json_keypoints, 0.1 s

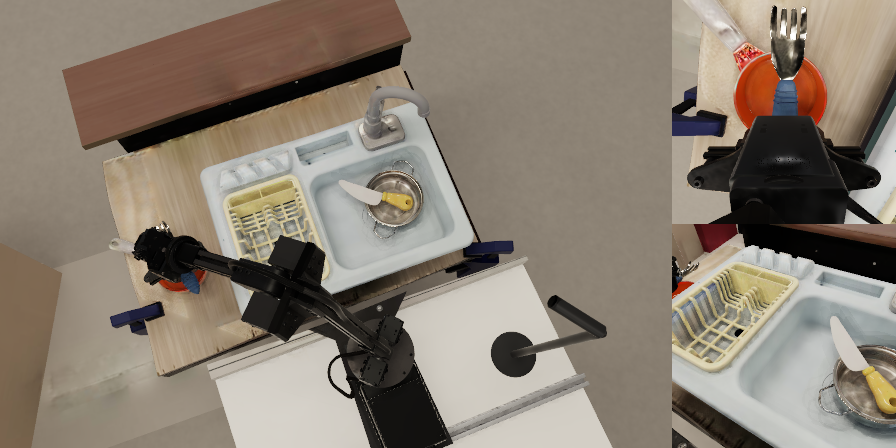R 247 237 42, 0 -1 -100, 21 -98 1, 22. Camera -36 81 1001, 26 -10 -96, -38 -92 0
{"arm": {"points": [247.3, 238.5, 161.9, 242.6, 258.0, 41.7, 251.5, 216.8, 42.0]}}

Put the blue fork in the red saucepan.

{"arm": {"points": [239.3, 240.2, 160.1, 237.0, 249.0, 40.1, 241.3, 229.5, 40.2]}}
